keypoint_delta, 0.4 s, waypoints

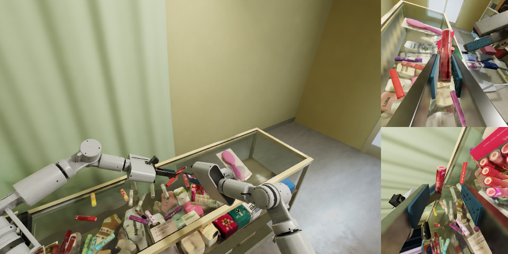R 0 530 525, -59 44 67, 50 86 -12, 44. L -73 546 554, 87 44 23, 36 -27 -89, 15. Base. Camera 697, 0 50 86, 100 -1 0

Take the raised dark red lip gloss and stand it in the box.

R494512532492483494468483488 L501498498497498504510491478 B500500500
